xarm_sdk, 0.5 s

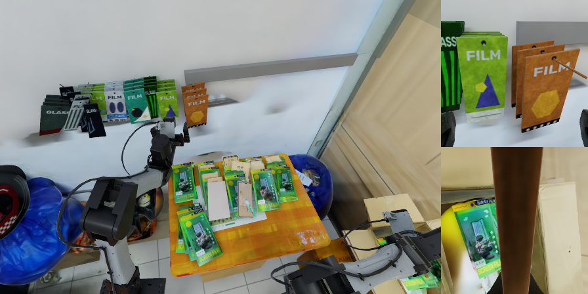R 100 -574 176, 34 -68 -65, -8 -71 70, 8. L 549 204 242, 100 -5 1, -5 -100 3, 97. Camera -84 39 869, 63 -3 -77, -2 -100 2
right.set_servo_cartesian([99.9, -574.2, 175.9, 133.1, -17.5, 11.3])
right.set_gripper_position(69)
left.set_servo_cartesian([549.3, 203.7, 242.4, 63.3, -88.1, 113.6])
left.set_gripper_position(844)

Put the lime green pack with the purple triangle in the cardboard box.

right.set_servo_cartesian([59.8, -627.9, 175.7, 133.8, -4.3, 6.6])
right.set_gripper_position(18)
left.set_servo_cartesian([590.2, 220.9, 244.1, -104.3, -88.7, -70.3])
left.set_gripper_position(850)
